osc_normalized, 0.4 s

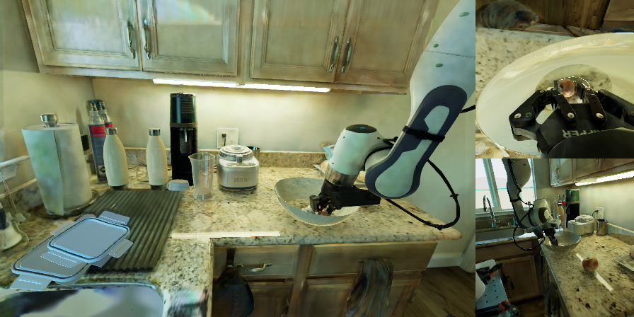R 512 136 34, 23 -8 -97, 24 97 -2, 36. Camera 89 679 439, 86 -39 -32, -40 -92 5

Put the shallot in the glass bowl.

[-0.005, -0.002, 0.001, 0.008, 0.001, 0.010, -0.19]
